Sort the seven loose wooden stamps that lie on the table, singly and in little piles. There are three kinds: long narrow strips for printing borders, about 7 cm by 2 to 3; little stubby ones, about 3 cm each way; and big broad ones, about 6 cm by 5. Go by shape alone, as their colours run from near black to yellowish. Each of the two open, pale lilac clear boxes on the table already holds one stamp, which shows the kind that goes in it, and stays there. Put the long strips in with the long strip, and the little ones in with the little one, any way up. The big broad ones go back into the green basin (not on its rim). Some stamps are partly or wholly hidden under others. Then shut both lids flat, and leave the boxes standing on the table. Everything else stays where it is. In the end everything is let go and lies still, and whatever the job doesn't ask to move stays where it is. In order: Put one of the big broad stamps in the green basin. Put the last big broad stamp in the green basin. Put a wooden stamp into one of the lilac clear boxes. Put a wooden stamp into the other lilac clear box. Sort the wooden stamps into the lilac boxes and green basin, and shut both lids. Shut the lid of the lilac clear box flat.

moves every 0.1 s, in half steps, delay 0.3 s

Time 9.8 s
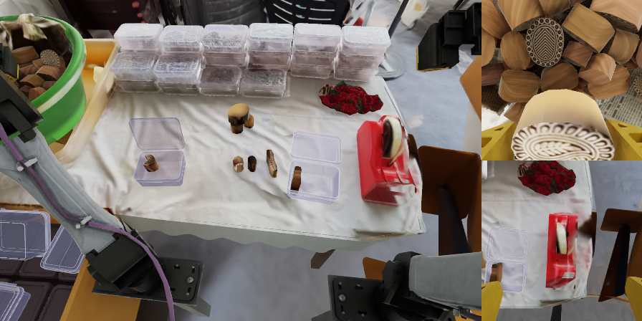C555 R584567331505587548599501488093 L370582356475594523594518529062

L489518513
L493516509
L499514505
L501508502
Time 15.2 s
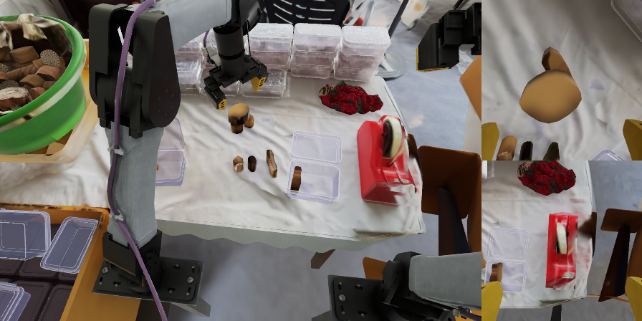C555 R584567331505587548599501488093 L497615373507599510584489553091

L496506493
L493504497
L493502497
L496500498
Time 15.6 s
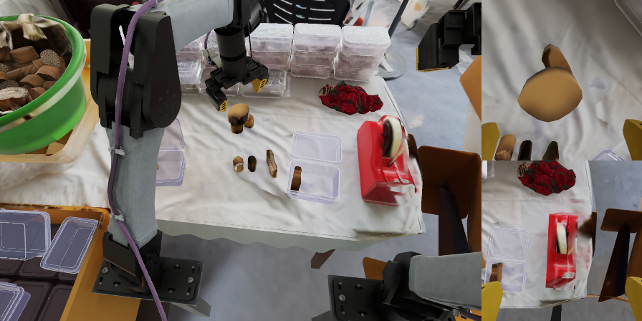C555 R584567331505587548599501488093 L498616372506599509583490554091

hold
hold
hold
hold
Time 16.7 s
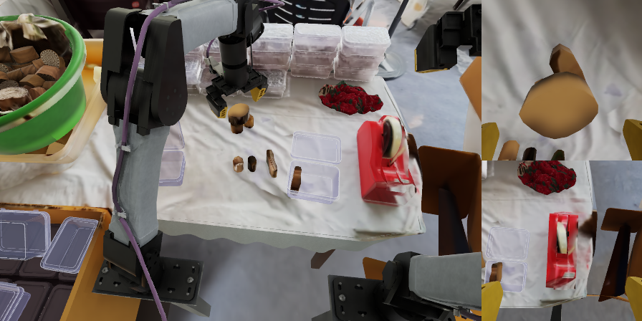C555 R582569331504588547599501490093 L497624371502600502584497555091

R390592519486498497474 L501496509
R393596524486502497461 L501496509503502498494
R391604528483502499474 L501496509503502498494
R388606532483502499480 L500496507502500499460
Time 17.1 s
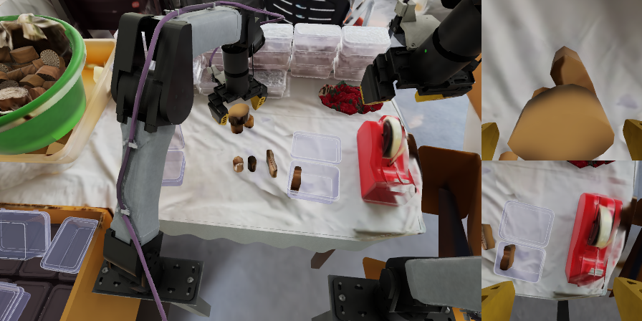C555 R563584332498594535600501503067 L497629371500600499584501555091

R386604531484502500492 L499496505502500499460
R385600529485500502500 L499496505502500499460
R384598527485498502500 L500496504502500499460
R395586523486498504500 L499472503505500497460
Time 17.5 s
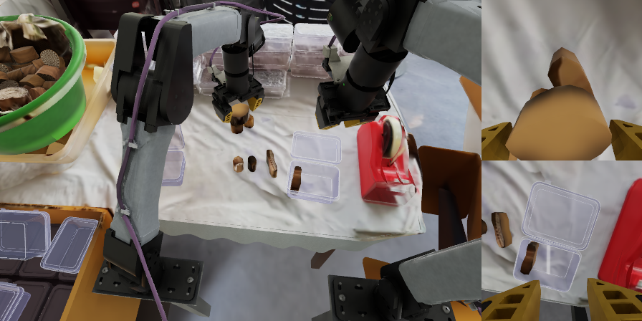C555 R544601334497597522600501510030 L497629371500600499584500554066

R401570522487498505500 L501446502510500494460
R422540521492500507500 L468408501512500497490
R438522521497500507500 L436370501514500501490
R463508513 L401336501518500503490
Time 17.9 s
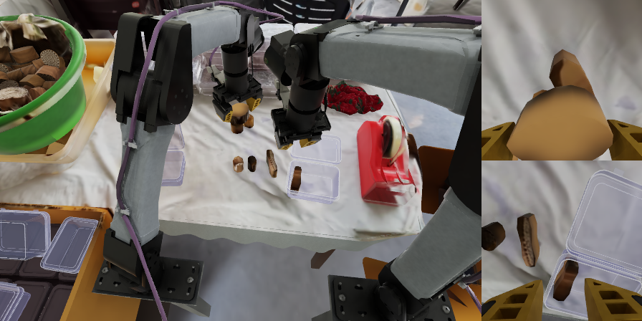C555 R526619336498599510599501514028 L497629372500600500584500554064

R482500506 L379324500520500507490
R492496502 L367334488518502510490
R494496501 L365348480514504512490
R494496501 L365366476518506515490
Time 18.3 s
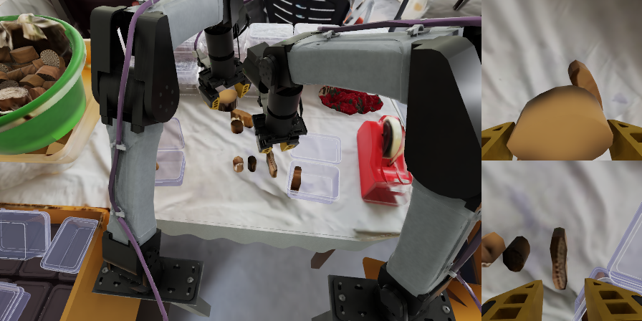C555 R518624339495600508599504515028 L487615374501600505583496556064

R494496501 L365376476523506514490
R496496500 L363380477528508516490
R498500497 L363378484532508518490
R500502496 L359384491534508522490
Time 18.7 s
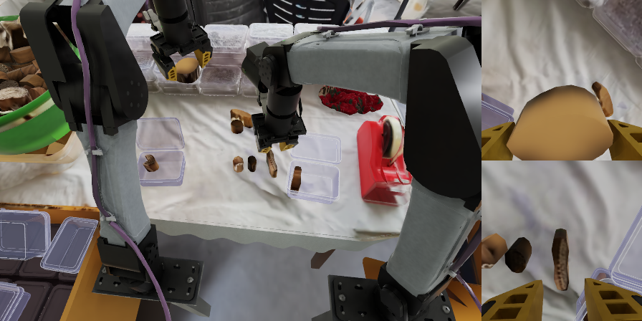C555 R517624339495600508599504514028 L465594375496599515582494557064

R501502497 L359390493532508523490
L352402493529508525490
L348408495527508526490
L344428495523508526490
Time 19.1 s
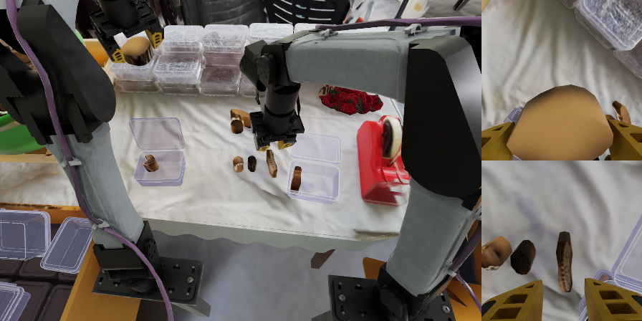C555 R516624340494599509599504514028 L441580373489596526582494557064

L342448501518508526490
L340488509511510522490
L340518521506510518490
L359544526503512512490
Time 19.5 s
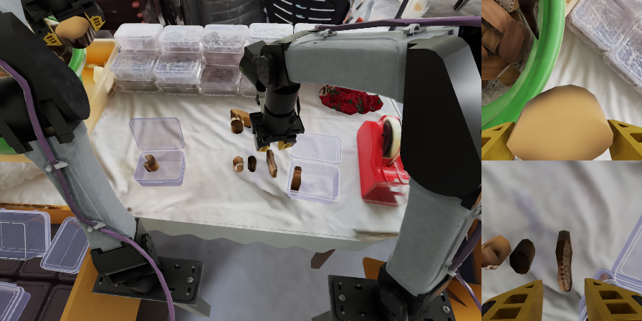C555 R516624340495600508599504514028 L415567371478590537581496558064

L376550530503512510490
L408544529506514506490
L427544530507512503490
L447536529505510501490
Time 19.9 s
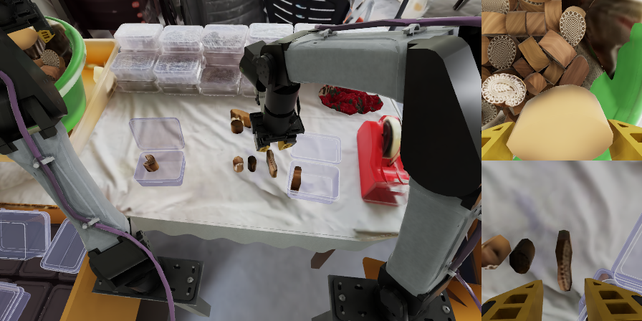C555 R516624340495600508599504514028 L388572369471589535580503559064

L463530527505508501490
L479514527505508501490
L488498523508506502490
L494488522511504503490
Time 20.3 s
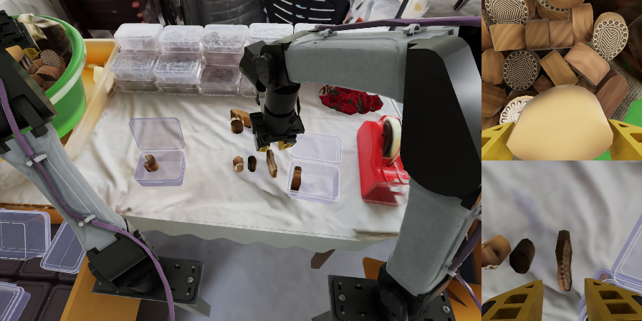C555 R516624340495600508599504514028 L376581369472590533582504557064

L499486517511504503490
L498486515511502503490
L498486515508502502490
L497486511508502502490
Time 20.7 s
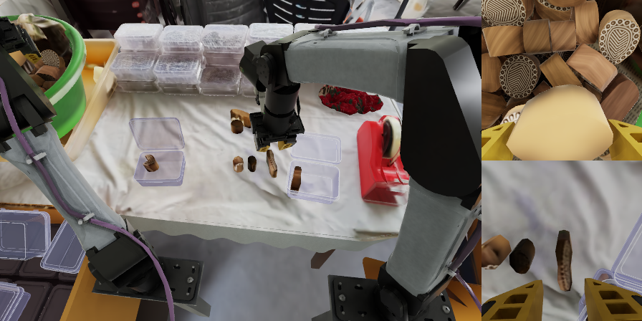C555 R516624340495600508599504514028 L374583370473591533583505556064

L498486508507502503490
L499492505
L501496502
hold
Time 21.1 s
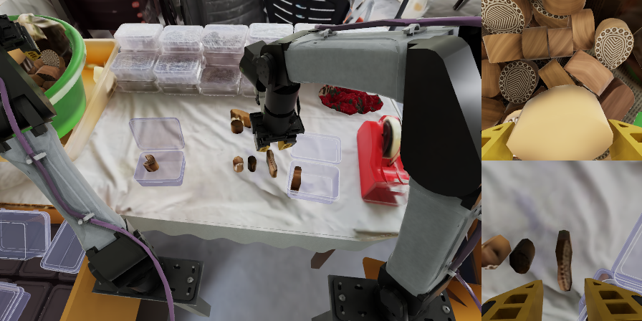C555 R516624340495600508599504514028 L374583372473589536583503555064

L502498496
L502492496
L502490496
L502488496
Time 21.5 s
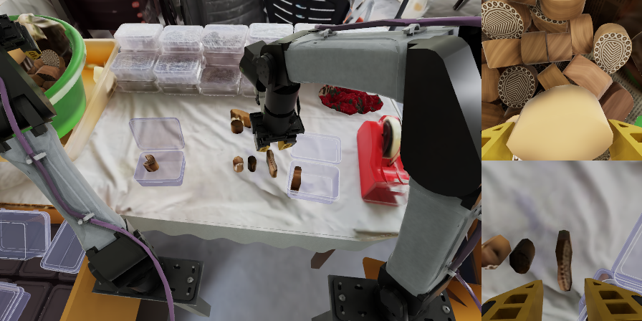C555 R516624340495600508599504514028 L374583373473589537584503555064

L502490496
L502490496
L502492499
hold
hold
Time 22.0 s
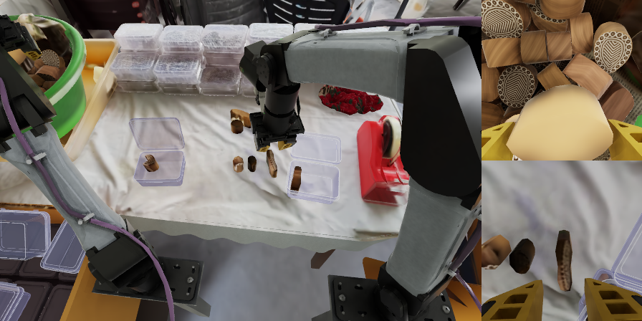C555 R516624340495600508599504514028 L374583373473589537584503555064

hold
R500522500496500498505 L502516499495500496490
R500544500491500496505 L501532497491500493490
R502568499486500492500 L502550499489500490490
R502580499485500490500 L500566500486500488490
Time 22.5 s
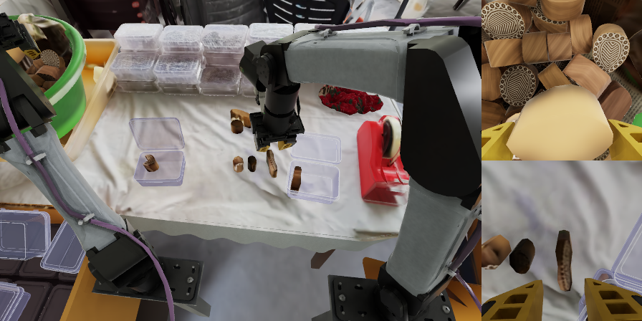C555 R516624340495600508599504514029 L374582372472589537584503555064

R500556500490500494500 L498572501483500487490
R499528503 L498568504486500488490
R499508503 L498564504487500489490
L498554504489500490490
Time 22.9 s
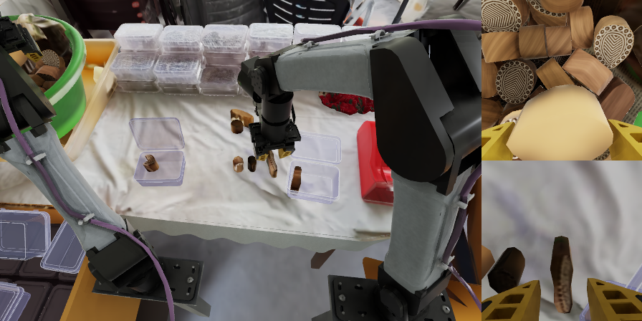C555 R517633339499600501599501514032 L374584372474590535584503555064

L498548504490500492516
L498546504490500492516
R500504500500500500467 L498526504495500496514
R501504497500500500467 L497506502500500500500
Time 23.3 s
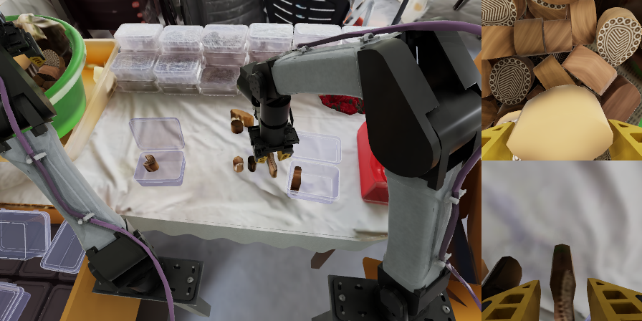C555 R516635340500600500599500514032 L374586372475591533584503554064

R501504497500500500483 L504462502508506509500
R502504496499500498483 L511420503514514520500
R504478495503500501483 L547390500513526525500
R505452492508500505490 L581366499513534530500
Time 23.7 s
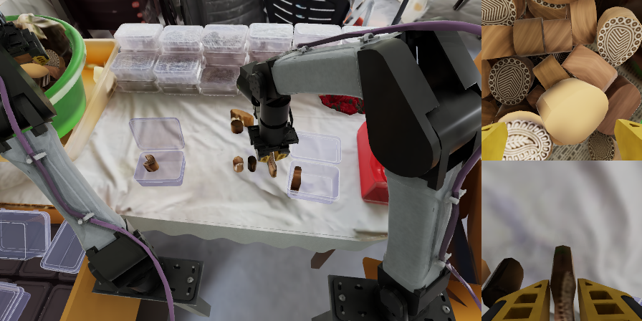C555 R516635340499600501599501514017 L374587372475591533584503554078

R508396490508504505490 L625384495503540524493
R512342488508508505490 L653418490492540514493
R522314482508514505490 L659468485480536505491
R535312472507520503490 L654504481473530498495
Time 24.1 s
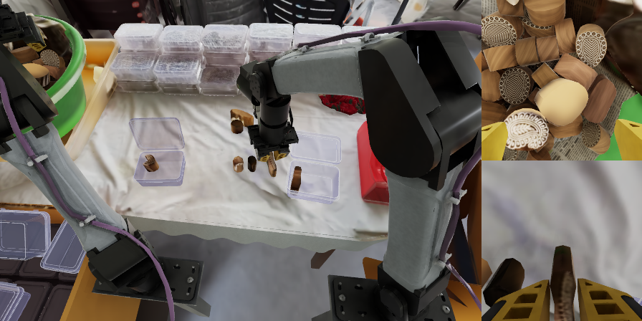C555 R516634340499600501599501514017 L381574373471586541589508544077

R568380443503528501490 L649530476469528495495
R591442427500532500490 L647544473468524493500
R610514416500536500490 L641554472468524493500
R613554421507540503490 L637558476471522494500
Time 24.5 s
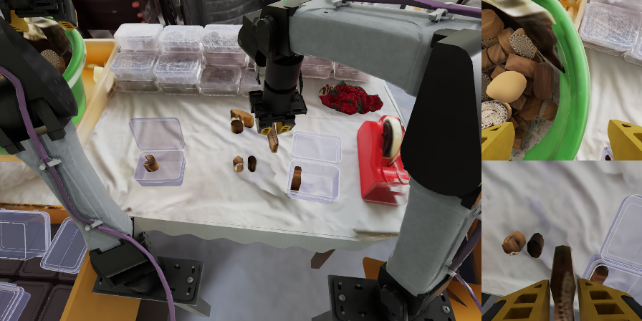C555 R517609341494599509599505509017 L407566374478588543597513522067

R595564441513536506490 L631566478469520495500
R573554466521532508490 L625572479469520495500
R545532494524524509490 L623578480470520497500
R530522503522520510490 L621588481473520498500
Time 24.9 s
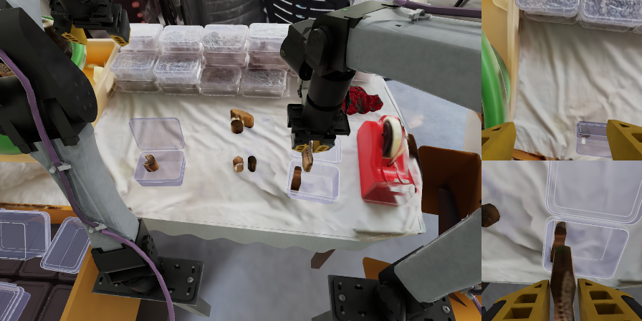C555 R535612325497600505599504491017 L432575372489594531599511502065

R514506512519512508490 L622598486477522497500
R504498511515506505490 L621604493484524496500
R498490513511504503490 L623606499488524496500
R498490508508502502490 L623608503491524493500
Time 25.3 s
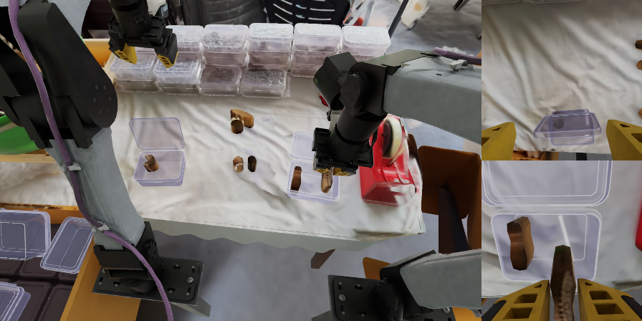C555 R545619320496599511597507478017 L453587369494598518599508485065

R499492503507502503490 L622612506491524493500
R499492503505502501490 L620622505490524494500
R499492503 L604618506490520494500
L590606502490516494500
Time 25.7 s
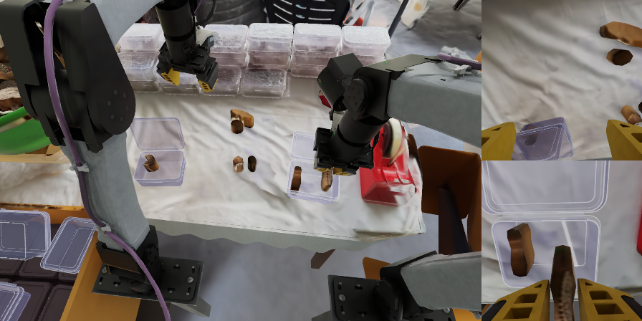C555 R545620321495599514597509477017 L473602368498599513595506469065

L564580502492510495500
L548564499493508497500
L526546496493502500500
L514536492491500501500
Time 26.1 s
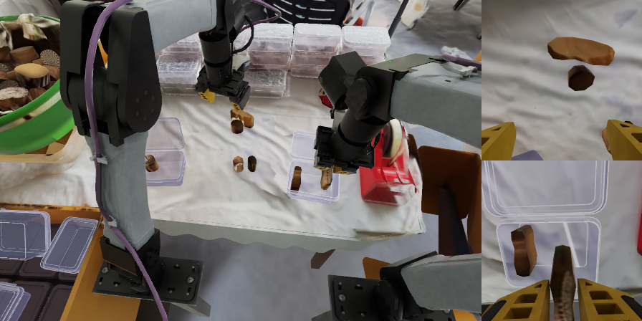C555 R545619321494598516597510476017 L489617369503600509590502456065

L504530488490498503500
L502528487490498503500
L501528486490498503500
L501528486490498503500
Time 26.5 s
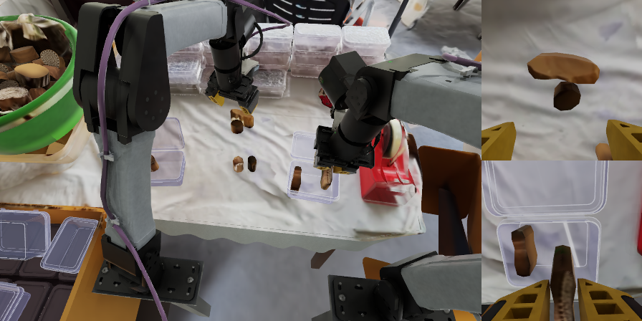C555 R545619321494598516597510476017 L493620370505599510589500453065

L499526487490498503500
L500520488492500502500
L499510494
L500500496
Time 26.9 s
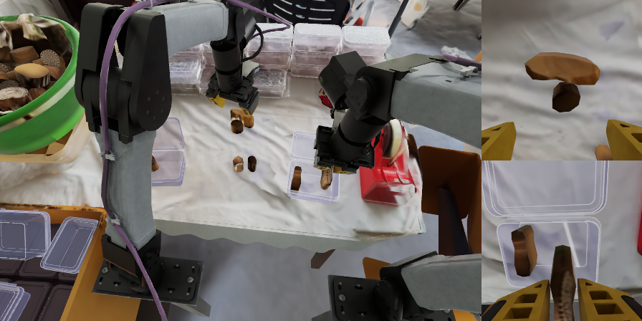C555 R545619321494598516597510476017 L494622369504600509589500454065

hold
hold
R500506507 L501520497497500502500
R498512513496498498490 L502542496491500505500
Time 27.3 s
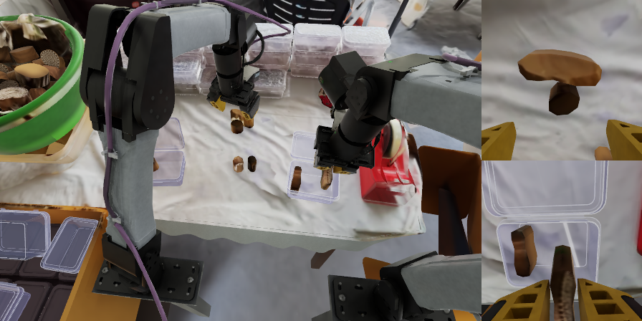C555 R545619321494598516597510476017 L494624369504600507589500454065

R498512513 L502564496487500505500
R499512510 L502580499485500506500
R496504509 L501554502493500504500
R496500509 L500524504
R498500508 L501500506
R499500510 L503494510
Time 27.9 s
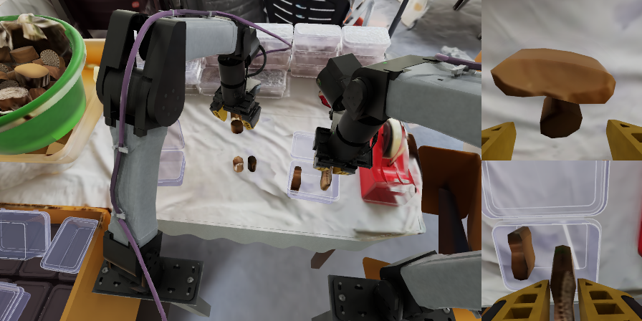C555 R545620322495599515597509476017 L494634367501600499589499454065

R498520508495498499490 L502494508503500498489
R499540505486500497490 L501494506502500499489
R499560503481500495490 L500494504502500499460
R500570500478500494490 L500494504502500499460
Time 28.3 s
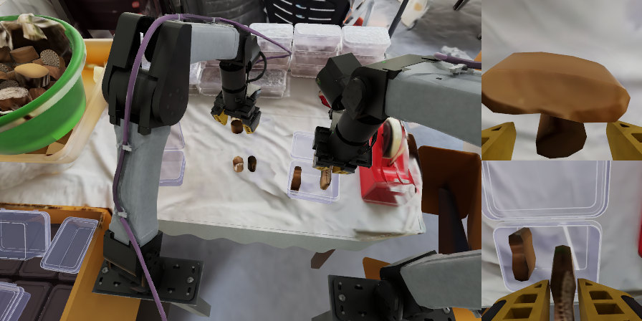C555 R545620322495599515597508476017 L494636367500600498589499454063

R498562501481500495490 L500494504502500499461
R500554500485500495490 L500496504502500499470
R499532498492500498490 L499468503506500499470
R501516497 L498440501511502496470
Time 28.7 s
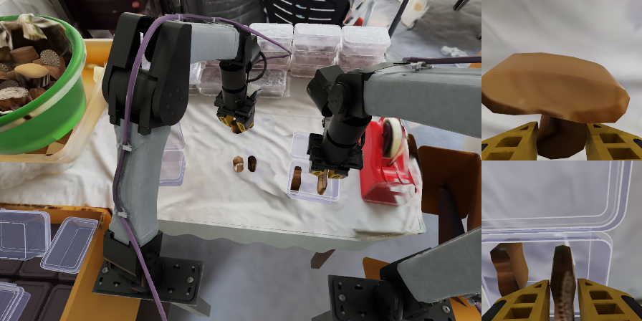C555 R544629323498600505597503476017 L494636368500600498589499454030

R501506495497500499514 L478398483512518497490
R502506492496500500508 L457358463514534496490
R503488489501500502506 L435346438514552501490
R503468489507500503500 L415360420510564506490
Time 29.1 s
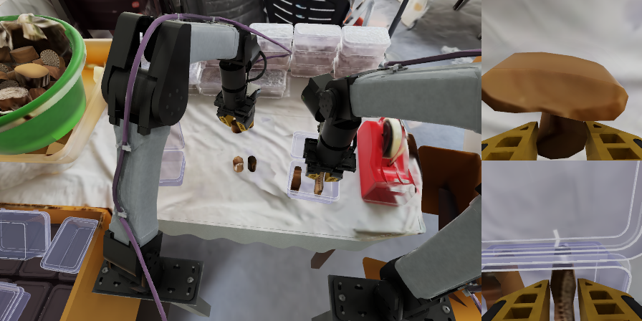C555 R544634325499600502597501476018 L494634368501600499589499453030

R513432490512500504500 L401394405506574510490
R522402489515500505500 L398420400504582514490
R551376495510500501500 L395450395505588516490
R573364498505498497500 L395466397508592516490
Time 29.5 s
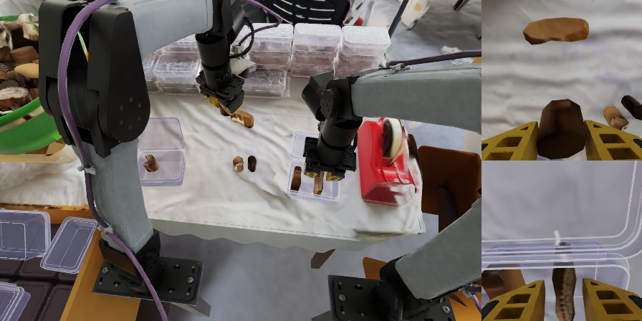C555 R544632325499600504597503476025 L487611361505599509576502435030

R600370496499496494518 L399508402509592515490
R613380486493494492518 L407542411509592515490
R618394479490492492526 L427572432508580514490
R615402478490488492516 L447582457512568512490
